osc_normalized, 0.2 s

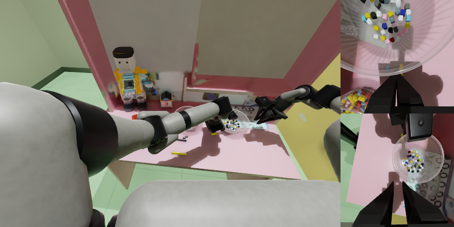R 470 -348 112, -5 44 -90, 99 11 0, 20. L 484 -165 15, 8 -21 -97, -97 -24 -3, 0. Base. Camera 65 59 574, 70 1 -71, 0 -100 -1

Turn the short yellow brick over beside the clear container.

[0.000, 0.000, 0.000, 0.000, 0.000, 0.000, 0.57, -0.002, -0.001, -0.009, 0.000, 0.000, 0.000, 1.00, 0.000, 0.000, 0.000]
